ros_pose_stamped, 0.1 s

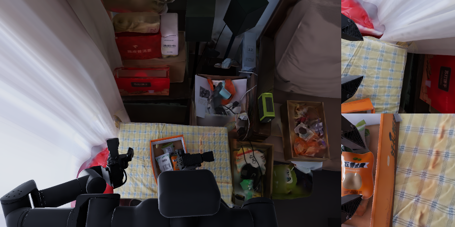R 272 -8 46, 14 19 -97, -96 -21 -17, 81. L 308 269 138, 56 4 -82, 16 -99 6, 64. Camera 36 45 1410, 35 0 -94, 4 -100 1
right_pose: {position: {x: 0.2721, y: -0.0082, z: 0.0461}, orientation: {x: -0.777, y: 0.619, z: 0.006, w: 0.117}}
right_gripper: {position: 0.0811}
left_pose: {position: {x: 0.3079, y: 0.2689, z: 0.1376}, orientation: {x: 0.952, y: 0.084, z: 0.296, w: 0.004}}
left_gripper: {position: 0.0645}

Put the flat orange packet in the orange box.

right_pose: {position: {x: 0.2724, y: -0.0087, z: 0.0375}, orientation: {x: -0.776, y: 0.619, z: 0.007, w: 0.116}}
right_gripper: {position: 0.0946}
left_pose: {position: {x: 0.3079, y: 0.2692, z: 0.1373}, orientation: {x: 0.952, y: 0.084, z: 0.295, w: 0.004}}
left_gripper: {position: 0.0653}
